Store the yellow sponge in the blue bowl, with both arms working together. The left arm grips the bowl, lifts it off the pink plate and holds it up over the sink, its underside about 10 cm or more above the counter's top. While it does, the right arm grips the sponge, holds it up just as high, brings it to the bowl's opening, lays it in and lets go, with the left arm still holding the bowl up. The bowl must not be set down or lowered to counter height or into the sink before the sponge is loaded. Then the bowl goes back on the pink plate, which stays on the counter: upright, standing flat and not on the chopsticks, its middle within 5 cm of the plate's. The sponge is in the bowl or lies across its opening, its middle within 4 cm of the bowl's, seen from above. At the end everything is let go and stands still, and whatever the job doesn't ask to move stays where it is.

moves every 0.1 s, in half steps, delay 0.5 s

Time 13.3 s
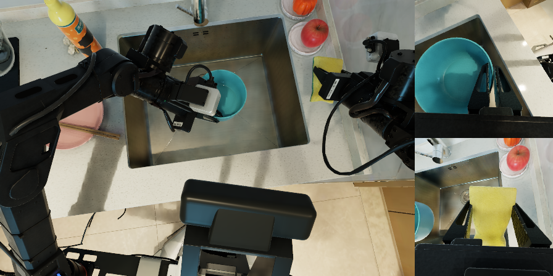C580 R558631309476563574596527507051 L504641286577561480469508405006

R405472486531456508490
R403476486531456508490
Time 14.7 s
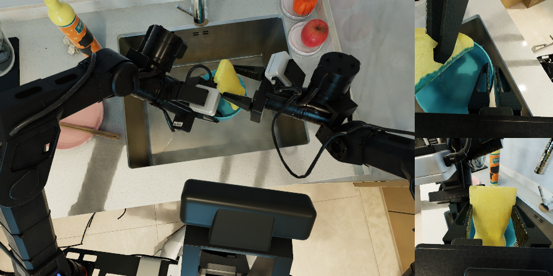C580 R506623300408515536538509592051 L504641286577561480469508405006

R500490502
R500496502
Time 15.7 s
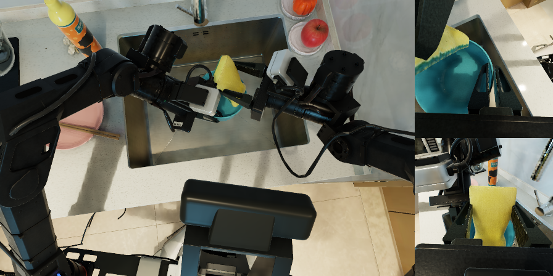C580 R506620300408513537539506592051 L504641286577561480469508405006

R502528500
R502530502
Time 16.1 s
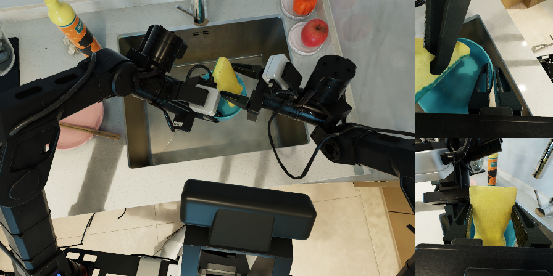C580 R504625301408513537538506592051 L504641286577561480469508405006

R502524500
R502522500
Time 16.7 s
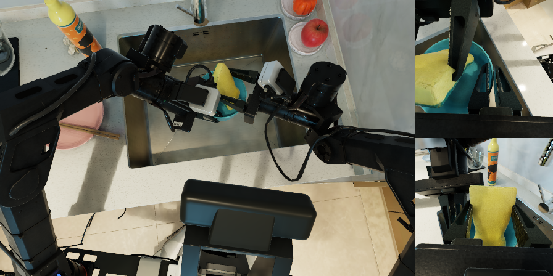C580 R504630301408512538539505592051 L504641286577561480469508405006

R504508499
R504510499
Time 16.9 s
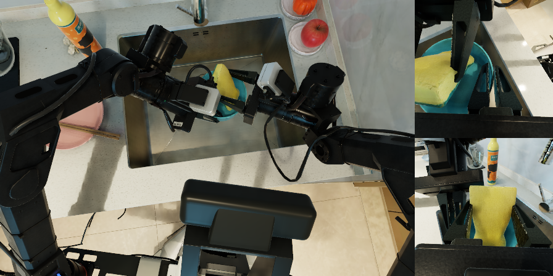C580 R504631301408512538538505592051 L504641286577561480469508405006

R504510499
R502506500
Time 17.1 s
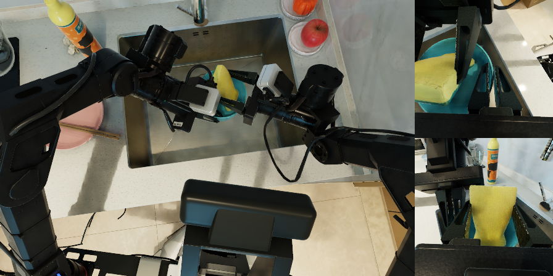C580 R504632301408512538538505592059 L504641286577561480469508405006

R500504500
hold
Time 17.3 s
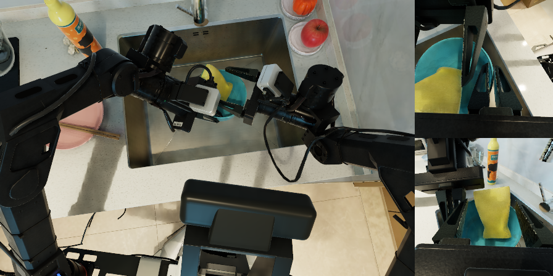C580 R504632301408511538538505592067 L504641286577561480469508405006

hold
hold
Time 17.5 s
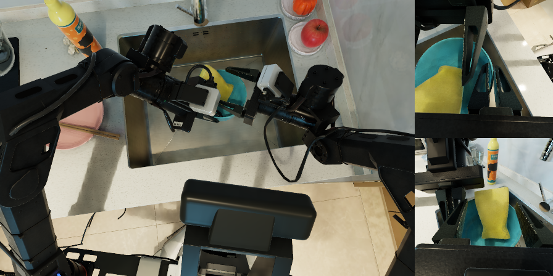C580 R504632301408511538538505592067 L504641286577561480469508405006

hold
R515494494
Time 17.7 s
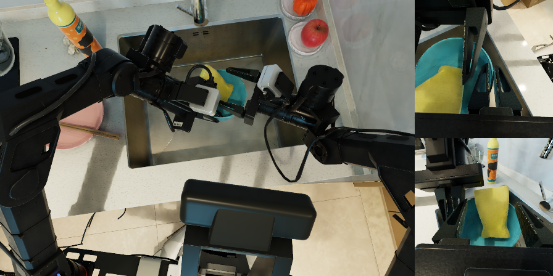C580 R505633301408512538538505592067 L504641286577561480469508405006

R531486488
R558474478
R575462472
R587460469502502500506
R588462466500502498506
R571472475500502498505 L482500504500492500495
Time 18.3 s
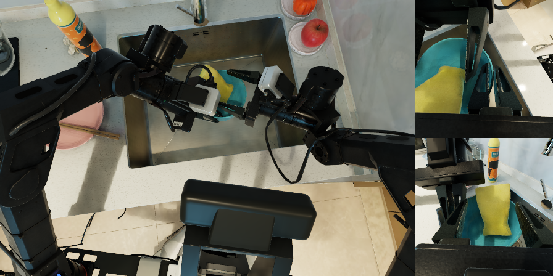C580 R506633300408512537538506592067 L504641286577561480469508405006

R550480481 L465500507500486500495
R525492491 L429500511500474500495
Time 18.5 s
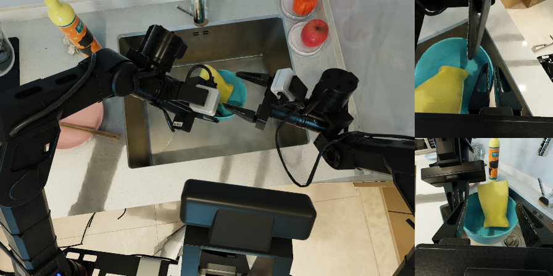C580 R512631298408512537538506592067 L504641286577561480469508405006

R510498497 L405498516500466500495
L387494515500462500495
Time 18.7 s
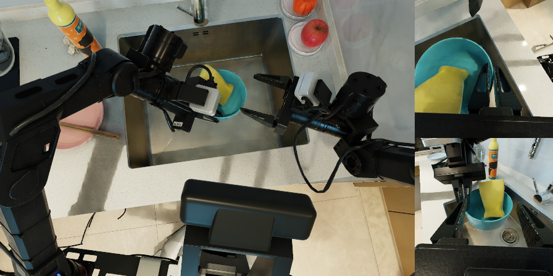C580 R520627294408512537538506592071 L504641286577561480469508405006

L383490515502460500495
L381492515502458500495
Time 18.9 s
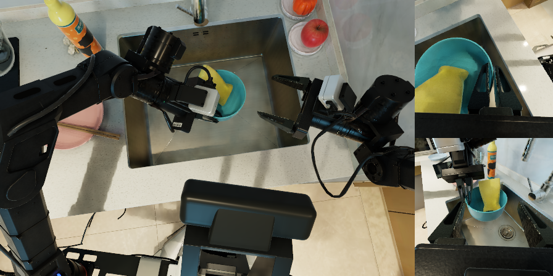C580 R527623292408512537538505592074 L503642286577561482471508405006

L381494515502458500495
L381496515502458500495
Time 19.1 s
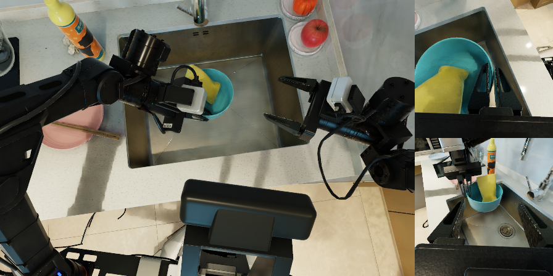C580 R529623291408512538538505592074 L496643288578562489481508402006

L381498515502458500495
L381498517502458502495
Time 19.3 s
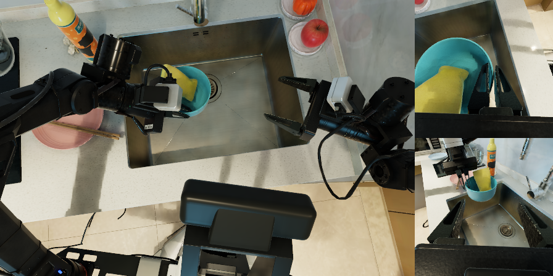C580 R529623291408513538538506592074 L485643289579562499494507400006

L381500517502458502495
L383504515502456502495
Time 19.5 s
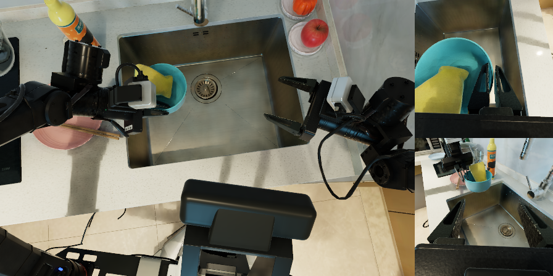C580 R529623291408513537538506592074 L471643292578561514512507401006

L381510515500454502495
L389530514500454500495
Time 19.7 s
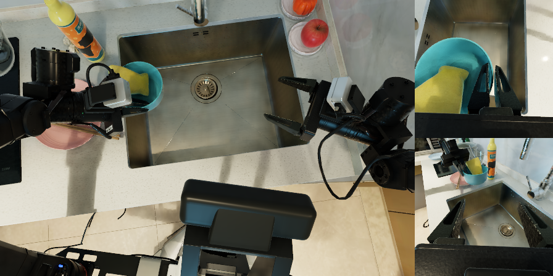C580 R529623291408513537538506592074 L462643293576561522522507403006

L395548514500452500495
L424578506498456500495
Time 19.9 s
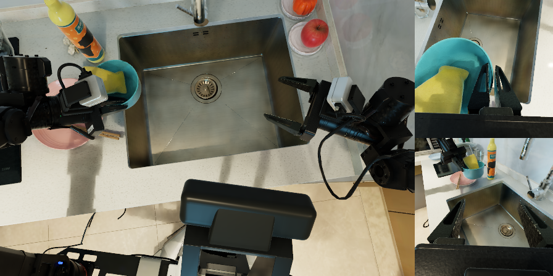C580 R529623291408513537538506592074 L451643295572561533536508407006

L448602501496458501495
L473592493494472499495
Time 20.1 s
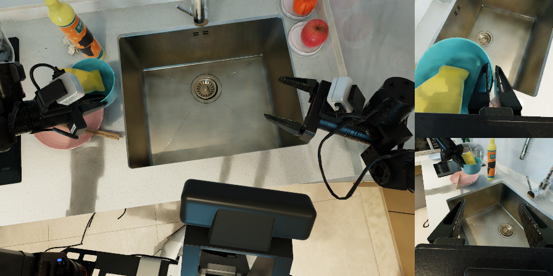C580 R529623291408513537538506592074 L439643297566561544550508414006

L489574489494482497495
L495540495496490497495
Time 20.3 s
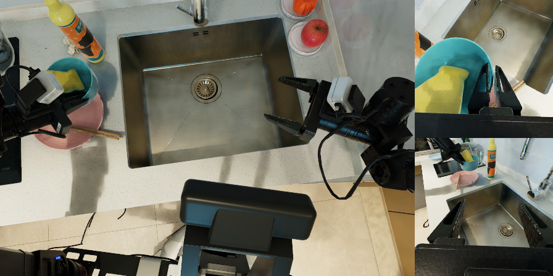C580 R529623291408513537538506592074 L429645299558560555563510423006

L501518496
L502506498
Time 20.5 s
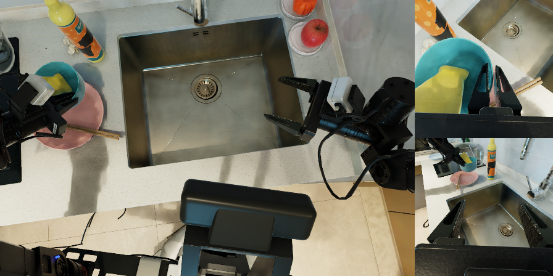C580 R529623291408513537538506592074 L421651301547560565575511435006

hold
L502504500
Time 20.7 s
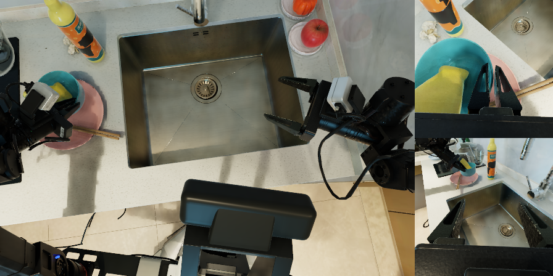C580 R529623291408513537538506592074 L418660300541561568581510442006

hold
hold
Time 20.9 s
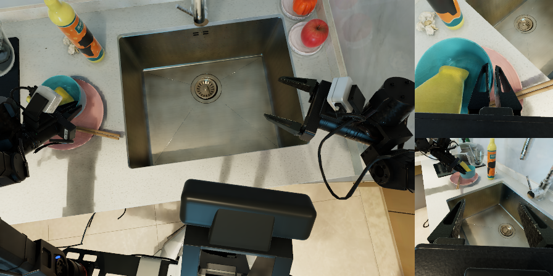C580 R529623291408513537538506592074 L418663300540561568582509444006

hold
hold
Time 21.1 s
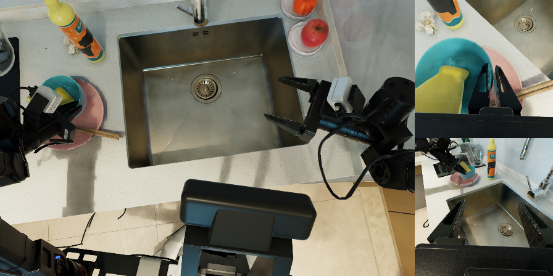C580 R529623291408513537538506592074 L418663300540561568582509444006

L500506498
L500512500
L500512498
L500514498
L500516498
L500512500
L500512500
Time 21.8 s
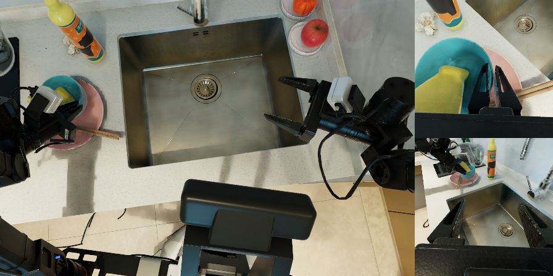C580 R529623291408513537538506592074 L418663300540561569582509444006

L500514500
L500512500
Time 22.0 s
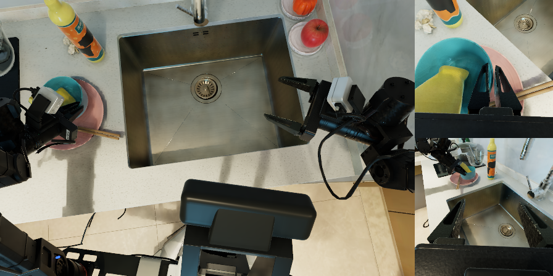C580 R529623291408513537538506592074 L418665300540561568582509444006

L500512498
L500512498
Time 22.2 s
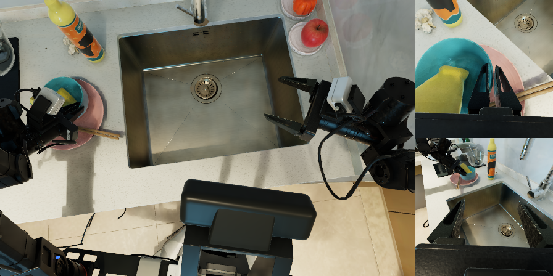C580 R529623291408513537538506592074 L418666300540561568582509444006

L502512498
L502512498
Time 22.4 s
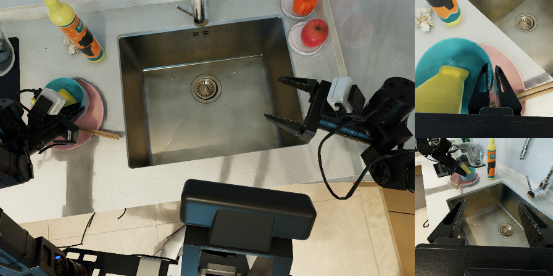C580 R529623291408513537538506592074 L418666300540561569582509444006

L502510498
L499510496
